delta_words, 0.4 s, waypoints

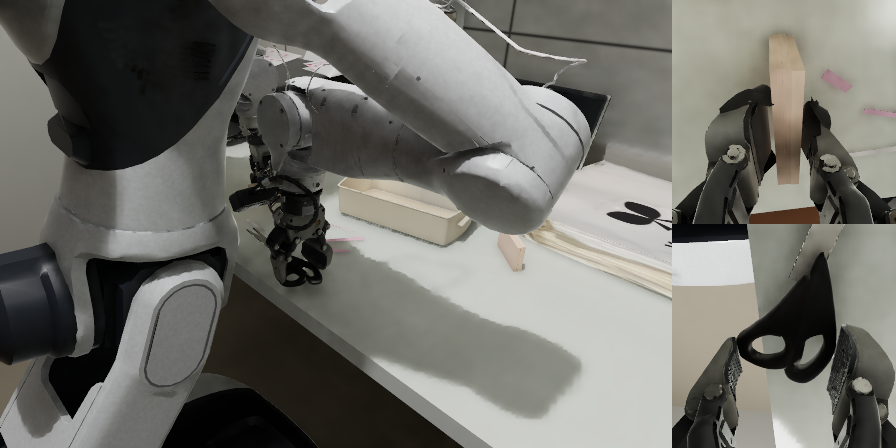R -58 451 670, -6 100 -1, 73 5 68, 64. L -141 460 992, 8 100 5, 46 1 -89, 16. Camera 492, 0 48 88, 100 0 0

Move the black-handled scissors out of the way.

R right 153 near 18 ccw 2 close 41 L left 2 down 2 near 1 tipaway 0 close 7
